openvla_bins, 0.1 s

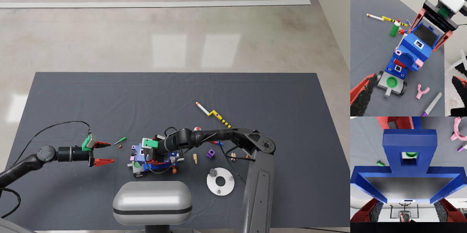R -109 158 1034, -65 30 70, -7 89 -44, 80. L -277 155 999, 91 3 42, 34 53 -78, 96. Camera 1208, 2 -45 -89

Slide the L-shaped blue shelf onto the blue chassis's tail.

123 128 129 128 125 122 101 129 128 129 135 129 132 252
